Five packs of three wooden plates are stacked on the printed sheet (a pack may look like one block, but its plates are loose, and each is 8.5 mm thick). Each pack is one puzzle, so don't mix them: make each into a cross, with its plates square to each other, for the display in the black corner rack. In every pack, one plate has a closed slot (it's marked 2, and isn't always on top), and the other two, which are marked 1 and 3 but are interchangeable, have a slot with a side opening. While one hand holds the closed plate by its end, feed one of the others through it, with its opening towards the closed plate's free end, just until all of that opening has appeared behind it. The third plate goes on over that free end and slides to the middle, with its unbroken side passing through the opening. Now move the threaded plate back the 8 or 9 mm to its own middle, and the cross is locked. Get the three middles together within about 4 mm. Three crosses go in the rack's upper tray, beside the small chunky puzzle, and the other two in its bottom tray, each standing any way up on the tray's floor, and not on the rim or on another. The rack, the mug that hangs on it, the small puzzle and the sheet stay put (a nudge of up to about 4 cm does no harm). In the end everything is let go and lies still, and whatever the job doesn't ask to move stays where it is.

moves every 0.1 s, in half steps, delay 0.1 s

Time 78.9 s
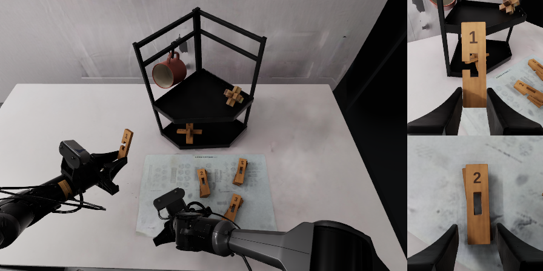C556 R484672293482591536587498549041 L446632324558536573580495440025

hold
hold
hold
R500500500500500500471
R500500500500500500471
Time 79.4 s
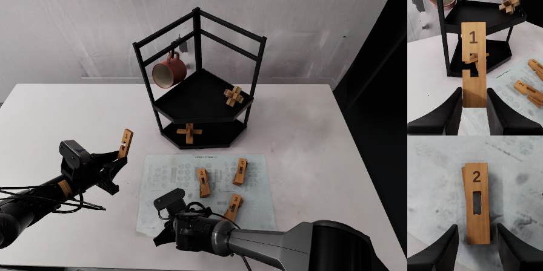C556 R484673293483592536587497549027 L446632324558536573580495440025

R500500500500500500485
R500500500500500500488
R500500500500500500488
R500500500500500500488
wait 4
R503466502499500502490
R508432506496502502490
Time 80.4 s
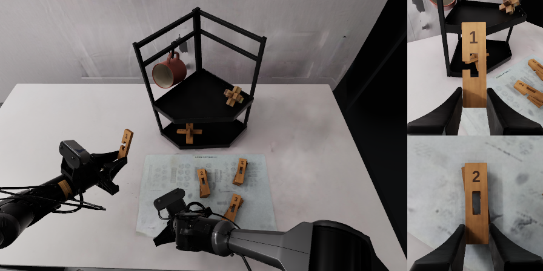C556 R484672293482592536587497549024 L446632324558536573580495440025

R540400516479512510490
R570382529461522517490
R588380534451526532490 L547514482497516501490
R594382529448526544490 L594530463493532500490
